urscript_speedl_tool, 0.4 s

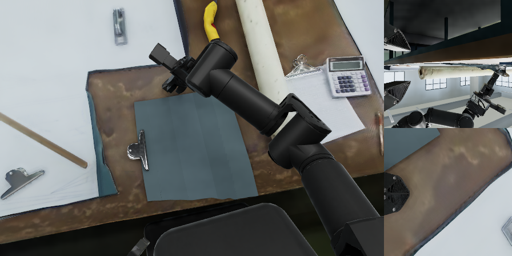R -92 842 429, -43 87 25, 50 0 87, 0. L -147 850 -103, 63 1 78, 1 -100 0, 50. Camera 859, 0 95 30, 100 0 0

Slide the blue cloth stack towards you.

speedl(in_tool([-0.033, -0.040, -0.016, 0.00, 0.00, 0.00]), a=5) # right
rq_move(255) # right
speedl(in_tool([0.000, 0.000, 0.000, 0.00, 0.00, 0.00]), a=5) # left
rq_move(138) # left
